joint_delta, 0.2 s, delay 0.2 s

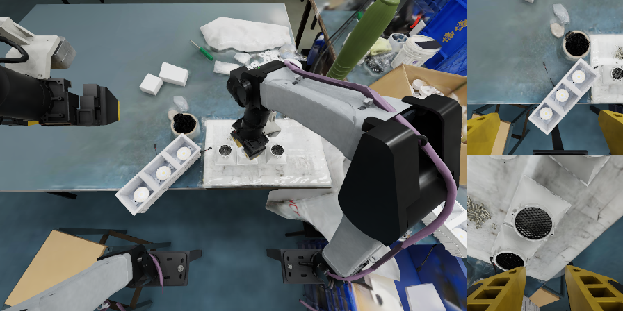R joints 29 112 90 -68 -8 85, 311 -33 87, -7 13 -99, -84 -55 -1, 37. L joints 13 77 97 -83 5 11, 275 277 302, 46 2 -89, 2 -100 -1, 94. Camera 58 4 556, 44 -1 -90, -1 -100 0

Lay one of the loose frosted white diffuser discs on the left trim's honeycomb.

R523613654439441473496 L500500500500500500501
